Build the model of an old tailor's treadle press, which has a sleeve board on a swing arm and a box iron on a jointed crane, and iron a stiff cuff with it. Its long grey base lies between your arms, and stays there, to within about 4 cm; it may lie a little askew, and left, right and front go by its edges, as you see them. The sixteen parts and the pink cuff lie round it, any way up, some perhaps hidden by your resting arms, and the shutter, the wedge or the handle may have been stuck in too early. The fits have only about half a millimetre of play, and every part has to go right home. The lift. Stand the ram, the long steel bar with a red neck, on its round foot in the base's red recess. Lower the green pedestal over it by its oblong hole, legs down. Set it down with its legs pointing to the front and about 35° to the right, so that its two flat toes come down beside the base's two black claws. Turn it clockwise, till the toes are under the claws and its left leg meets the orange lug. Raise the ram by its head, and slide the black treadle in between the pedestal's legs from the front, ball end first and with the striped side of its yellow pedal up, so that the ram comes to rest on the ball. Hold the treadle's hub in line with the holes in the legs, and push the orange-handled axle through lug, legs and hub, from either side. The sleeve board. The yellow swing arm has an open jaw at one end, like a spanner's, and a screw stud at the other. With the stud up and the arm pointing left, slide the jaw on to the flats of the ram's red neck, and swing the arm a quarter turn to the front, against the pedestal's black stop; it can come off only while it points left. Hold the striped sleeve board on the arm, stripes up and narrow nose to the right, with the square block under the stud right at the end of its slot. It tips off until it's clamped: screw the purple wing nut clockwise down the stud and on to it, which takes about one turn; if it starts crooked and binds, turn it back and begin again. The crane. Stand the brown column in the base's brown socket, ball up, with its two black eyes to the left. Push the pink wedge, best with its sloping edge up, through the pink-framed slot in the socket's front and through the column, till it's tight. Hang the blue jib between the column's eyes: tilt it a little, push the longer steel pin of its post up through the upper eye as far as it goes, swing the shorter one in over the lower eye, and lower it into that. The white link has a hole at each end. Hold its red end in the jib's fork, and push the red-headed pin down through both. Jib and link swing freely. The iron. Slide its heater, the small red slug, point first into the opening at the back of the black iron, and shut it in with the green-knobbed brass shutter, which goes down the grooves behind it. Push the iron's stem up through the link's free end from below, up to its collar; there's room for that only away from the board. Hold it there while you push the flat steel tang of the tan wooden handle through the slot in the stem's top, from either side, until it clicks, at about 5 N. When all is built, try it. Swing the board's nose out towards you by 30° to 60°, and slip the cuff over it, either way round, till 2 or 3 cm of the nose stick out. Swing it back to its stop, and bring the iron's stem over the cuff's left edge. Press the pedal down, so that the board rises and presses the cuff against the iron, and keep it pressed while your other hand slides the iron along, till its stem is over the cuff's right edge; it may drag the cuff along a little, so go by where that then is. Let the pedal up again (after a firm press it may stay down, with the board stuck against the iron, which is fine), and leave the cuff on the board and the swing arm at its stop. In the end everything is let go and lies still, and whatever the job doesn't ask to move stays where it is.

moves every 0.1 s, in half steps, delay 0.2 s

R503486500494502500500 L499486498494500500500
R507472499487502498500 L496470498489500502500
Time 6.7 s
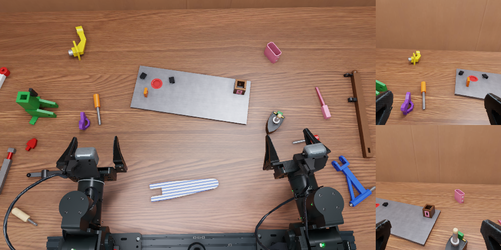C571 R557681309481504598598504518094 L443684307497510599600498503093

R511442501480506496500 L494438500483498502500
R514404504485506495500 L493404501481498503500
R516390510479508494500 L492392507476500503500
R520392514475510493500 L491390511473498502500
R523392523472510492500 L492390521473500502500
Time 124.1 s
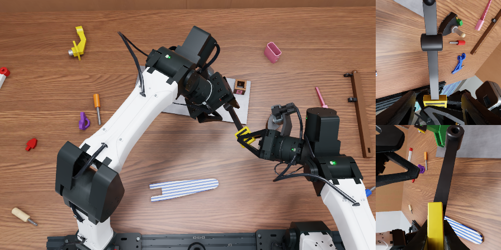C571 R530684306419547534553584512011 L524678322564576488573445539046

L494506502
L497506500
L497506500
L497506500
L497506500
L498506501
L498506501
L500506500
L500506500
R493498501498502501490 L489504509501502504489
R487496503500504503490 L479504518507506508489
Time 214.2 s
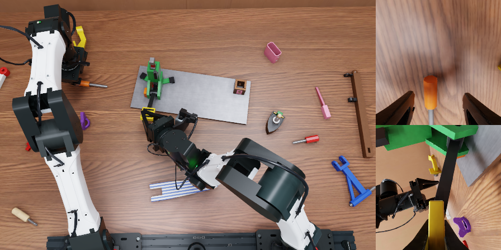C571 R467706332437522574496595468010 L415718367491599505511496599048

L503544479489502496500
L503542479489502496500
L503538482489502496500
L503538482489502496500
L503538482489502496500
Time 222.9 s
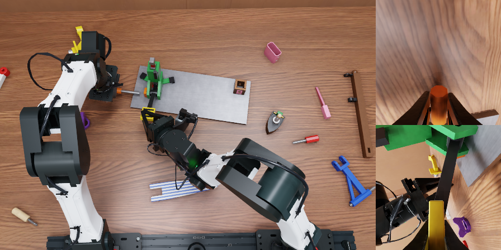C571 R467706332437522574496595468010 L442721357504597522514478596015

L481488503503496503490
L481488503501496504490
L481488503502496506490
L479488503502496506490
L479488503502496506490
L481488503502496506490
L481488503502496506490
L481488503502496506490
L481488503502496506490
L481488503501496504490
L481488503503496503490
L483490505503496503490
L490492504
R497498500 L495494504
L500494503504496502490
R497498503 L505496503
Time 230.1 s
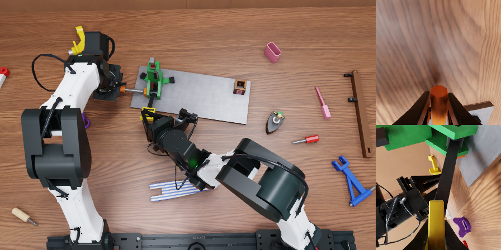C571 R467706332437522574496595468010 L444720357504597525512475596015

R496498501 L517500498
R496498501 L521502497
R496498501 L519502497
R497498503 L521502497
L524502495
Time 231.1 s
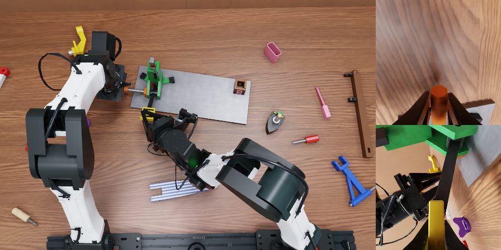C571 R467706332437522574496595468010 L446719357500597525513475596015

R496498501 L544506493501500492490
R496498501 L536506495501500492490
R496498501 L534506494501500492490
R497498503 L534506494501498492490
R496498501 L537506494501498492490
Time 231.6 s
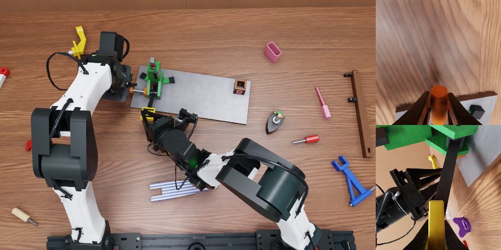C571 R467706332437522574496595468010 L450719357500597525514476596015

R496498501 L500500500500500500490
R496498501
R496498501
R496498501 L506500500
R496498501 L510504499502502493490
R497498503 L516506500501502489490
R497498503 L520510498500504484490
R496498501 L524510497501504486490
R496498501 L529510496501504486490
R496498501 L533510495501504486490
R496498501 L500500500500500500490
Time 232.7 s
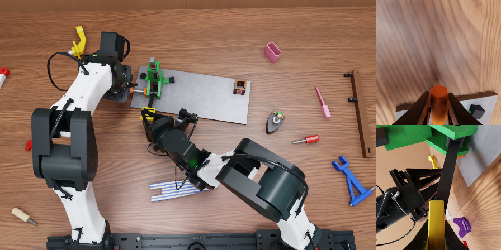C571 R467706332437522575496595468010 L450719357499597525513475596015

R496498501
R496498501
R496498501 L504500502
R496498501 L510502499501502492490
R496498501 L516506500501504486490
R496498501 L520508498500506482490
R497498503 L524508497500506484490
R497498503 L531508496500506484490
R496498501 L533508495500504484490
R496498501 L539508495500504484490
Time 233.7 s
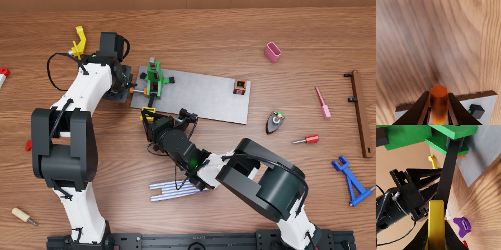C571 R467706332437522575496595468010 L450719357500597525513475596015

R496498501 L543508494500504484490
R496498501 L547508493500504484490
R496498501 L553508494500504484490
R496498501 L556508494500504484490
R496498501 L557508492500504484490
R494496500 L560506493500504484490
R494496500 L560506493500504484490
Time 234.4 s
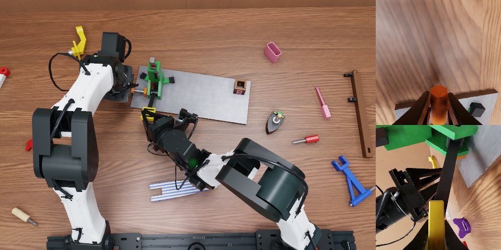C571 R467706332437522575496595469010 L452720357500597525513475596015

R496496501 L557506492501504486490
R496496501 L553506494501504486490
R496496501 L500500500500500500490
R494496500 L500500500
R496496501
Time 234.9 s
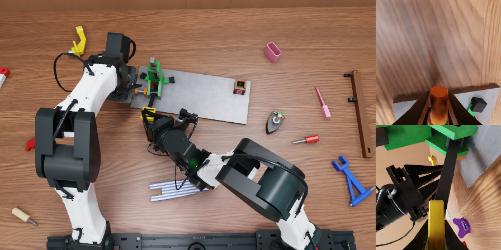C571 R467706332437522575496595469010 L454720356500597525513475596015

R496496501 L504500502
R496496501 L510502499501504492490
R494496500 L517504498500506484490
R494496500 L519506497500508482490
R496496501 L524506497500508484490
R496496501 L500500500500500500490
R496496501 L500500500500500500490
R496496501
R496496501
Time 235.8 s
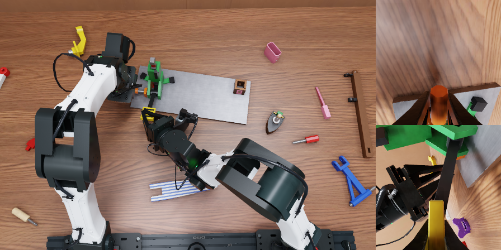C571 R467706332437522575496595469010 L454720356501597525513475596015

R496496501 L510502499499502493490
R496496501 L516502497499504487490
R496496501 L517504495500506484490
R496496501 L523504496498506486490
R494496500 L529504493499506487490
R496496501 L532504494499506487490
R496496501 L537504494499506487490
R496496501 L542504493499506487490
R496496501 L544504493499506487490
R494496500 L542502493499504487490
R494496500 L537504494499504487490
R496496501 L534502494499504487490
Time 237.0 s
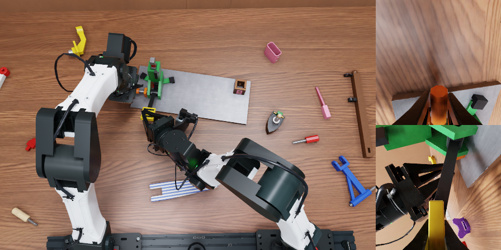C571 R467706332437522575496595469010 L455720356502597525513475596015

R496496501 L532502494499504487490
R496496501 L532502494499504487490
R494496500 L532502494499506487490
R496496501 L530502495499506487490
R496496501 L530502495499504487490
R494496500 L524502495499506487490
R494496500 L519502497499506487490
R496496501 L517502495499506487490
R496496501 L524502495499504487490
R496496501 L530502495499504487490
R494496500 L533502495499504487490
R496496501 L533502495499504487490
R496496501 L533502495499504487490
R496496501 L532502494499504487490
R496496501 L530502495499504487490
R496496501 L530502495499504487490
R494496500 L530502495499504487490
R494496500 L530502495499504487490
R496496501 L530502495499504487490
R496496501 L530502495501506489490
R496496501 L524500495499506490490
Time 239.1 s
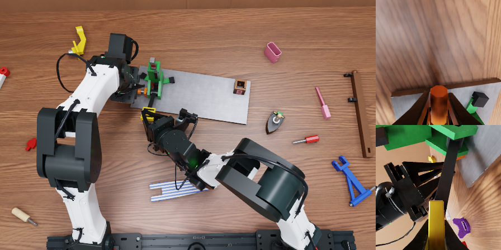C571 R467706332437522575496595469010 L457720356503597525513475596015

R496496501 L520500496499504493490
R494496500 L520500496499504493490
R496496501 L520500496499504493490
R496496501 L519500497499504493490
R494496500 L519500497499504493490
R494496500 L519500497499504493490
R496496501 L519500497499504493490
R496496501 L517500498499504493490
R496496501 L516500497499506493490
R496496501 L517500498499504493490
R494496500 L519500497499504493490
R496496501 L519500497499504493490
R496496501 L519500497499504493490
R496496501 L517500498499504493490
R496496501 L517500498500504494490
R496496501 L516500497500504494490
R496496501 L516500497499504493490
R496496501 L514500498500504494490
R496496501 L514500498500504494490
R496496501 L516500497500504494490
R496496501 L516500500500506494490
R496496501 L500500500500500500490
R496496501
R496496501 L500500500
R496496501 L499500498
R496496501
R496496501 L500500494499502498490
R494496500 L503502492497504497490
R496496501 L505502490
R496496501 L500500500500500500490
R494496500
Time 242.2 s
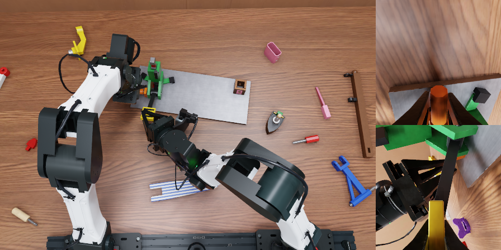C571 R467706332437522575496595469010 L458720356505597525512475596015

R496496501
R496496501
R496496501 L505500496499502498490
R496496501 L508502493497506497490
R496496501 L508502493
R496496501 L510502494
R496496501 L510502494
R496496501 L509502492
R496496501 L509502492
R496496501 L509502492
R496496501 L509502492
R496496501 L508502493
R496496501 L508502493
R496496501 L500500500500500500490
R496496501
R496496501
R496496501
R496496501 L502502496
R496496501 L503502495499502498490
R496496501 L503502495
R496496501 L503502495
R496496501 L503502495
R496496501 L503502495
R496496501 L503502495
R496496501 L502502496
R496496501 L502502496
R496496501 L502502496
R496496501 L502502496
R496496501 L502502496
R496496501 L505502496
R496496501 L509502495
R496496501 L512502495
R496496501 L513502494
R496496501 L512502495
R496496501 L512502495
R496496501 L512502495
R496496501 L510502494
R496496501 L512502495
R496496501 L512502495
R496496501 L512502495
R496496501 L512502495
R498498501500500500518 L500504497497500503536
R500500500500500500518 L490506498498498504536
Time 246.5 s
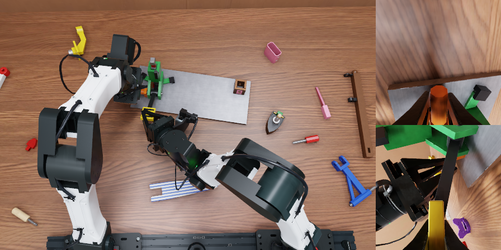C571 R467706332437522575496595469010 L459720356506597525513474596015

R506490492501500502513 L483506499498496507524
R509460486510500505500 L463508503499492514500
R514446482512500505500 L462498502500492516500
R514432482515500508500 L460486497500492516500
R513412478519500513500 L461476495500492516500
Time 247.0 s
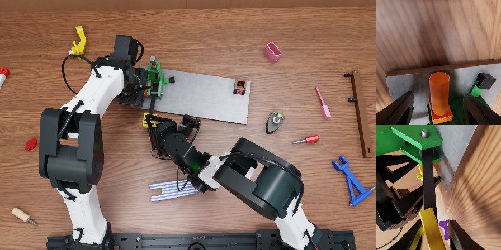C571 R471716329440532573502592461027 L463720355511596524514475596049

R513404475520500514500 L459468496500492516500
R519402470520498514500 L452464497502492517500
R525404468519498513500 L443462499502490520500
R534402473519496507500 L439454506503488521500
R540394481520494501500 L434448510506488522500
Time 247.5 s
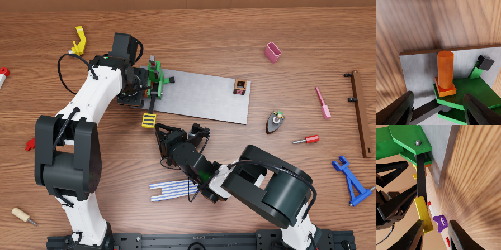C571 R479714321440534573503592460027 L465713350515596522515476596050

R550392493519488491500 L423456525511494530500
R557390501520482483500 L413466531511498540500
R533398508525484492500 L414482530510498539500
R529398506526480493500 L401496536510502547500
R541412501521476482500 L388502545511508555500
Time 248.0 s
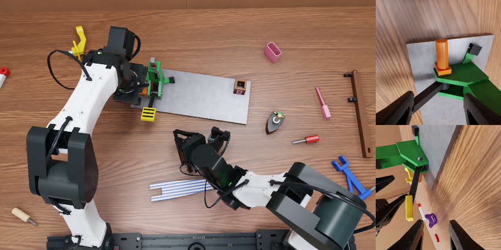C571 R493708318444543570515589457027 L464705350514596523521474594050

R532412506522480489500 L394502543511504552500
R526398509529478493500 L386510546511506555500
R538410504524476485500 L381518549510508560500
R555404508523474480500 L370520552511512565500
R554390514528472481500 L366526551508514567500
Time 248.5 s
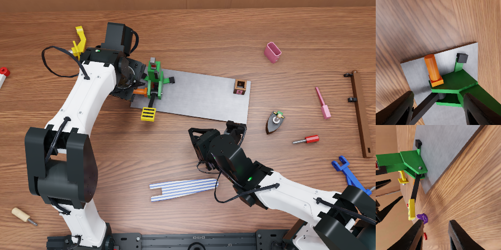C571 R505706316448557563534582454027 L459703355505595531537470588050

R547382517531468481500 L365532546504514568500
R544374523534466481500 L367538539502514570500
R520380525536468490500 L379536526497506561500
R522384526538468488500 L380540518495504561500
R537390521532468482500 L378546519495504561500
